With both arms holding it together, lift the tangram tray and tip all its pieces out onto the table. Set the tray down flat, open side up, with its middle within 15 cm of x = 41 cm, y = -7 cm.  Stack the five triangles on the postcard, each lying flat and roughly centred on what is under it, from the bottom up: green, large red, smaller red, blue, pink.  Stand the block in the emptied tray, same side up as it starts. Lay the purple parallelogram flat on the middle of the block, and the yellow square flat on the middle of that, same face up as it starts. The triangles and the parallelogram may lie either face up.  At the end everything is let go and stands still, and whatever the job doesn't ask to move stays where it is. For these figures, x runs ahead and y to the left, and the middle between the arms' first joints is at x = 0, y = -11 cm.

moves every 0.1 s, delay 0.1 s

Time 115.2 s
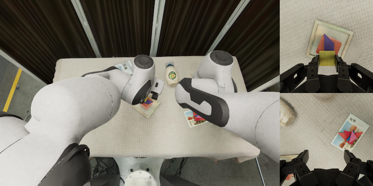C566 R560683325500600500572500431075e557551230 L502698333500600500465500406032e455564253

L507502494
L506503496
L504504498
L505505497
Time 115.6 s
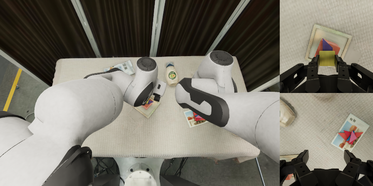C566 R560683325500600500572500431075e557551230 L504699331500600499465499406032e455564252

L504503498
L502504499
L501505500
L501506500
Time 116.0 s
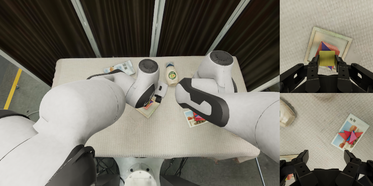C566 R560683325500600500572500431075e557551230 L506701330500600499465499406032e456565253

L501503500
hold
hold
hold
hold
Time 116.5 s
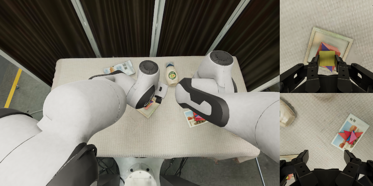C566 R560683325500600500572500431075e557551230 L506702330500600500465500406032e457566254

L500499500500500500524
L499499500500500500524
L499500500500500500524
L499500500500500500516
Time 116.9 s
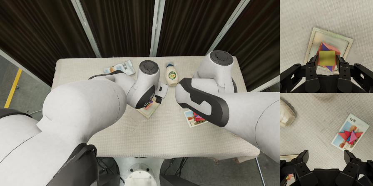C566 R560683325500600500572500431075e557551230 L506702330500600500465500406043e457566254

L500500500500500500508
hold
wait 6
L500491500
L500482500
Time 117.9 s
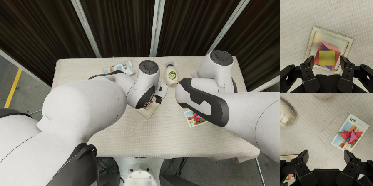C566 R560683325500600500572500431075e557551230 L506701331500600500465500406055e456565253

L500471499
L500467498
L500466498
L499467499
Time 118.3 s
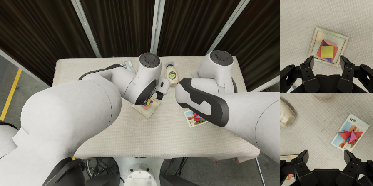C566 R560683325500600500572500431075e557551230 L506689331500600500465500406055e454561248

L500472499
L500478499
L501490499
L501498499
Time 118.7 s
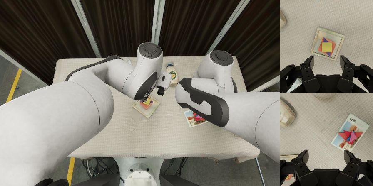C566 R560683325500600500572500431075e557551230 L506678331500600500465500406055e451557243

L501502499
hold
hold
hold
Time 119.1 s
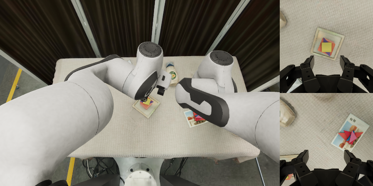C566 R560683325500600500572500431075e557551230 L506678330500600500465500406055e450557242

hold
hold
hold
hold
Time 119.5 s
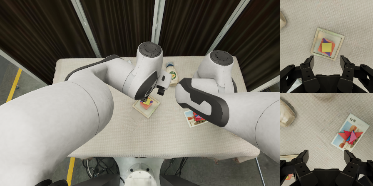C566 R560683325500600500572500431075e557551230 L506678330500600500465500406055e450557242

hold
hold
hold
hold
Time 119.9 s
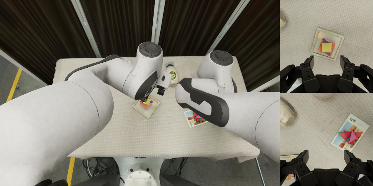C566 R560683325500600500572500431075e557551230 L506678330500600500465500406055e450557242

hold
hold
hold
hold
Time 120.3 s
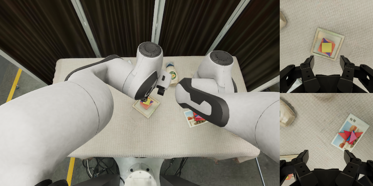C566 R560683325500600500572500431075e557551230 L506678330500600500465500406055e450557242

done
